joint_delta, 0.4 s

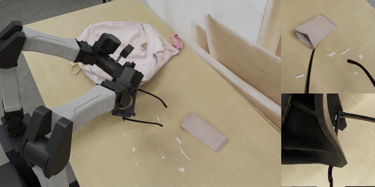R joints 24 94 73 -36 -18 -18, 337 -30 119, 35 49 -80, 75 -66 -8, 2. L joints -10 101 68 -7 43 0, 405 30 127, 43 -77 -47, -64 -63 44, 59. Camera 12 -621 940, 38 57 -73, 83 -56 -1

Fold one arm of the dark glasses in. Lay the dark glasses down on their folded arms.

R500500500500500500517 L500500500500500500484
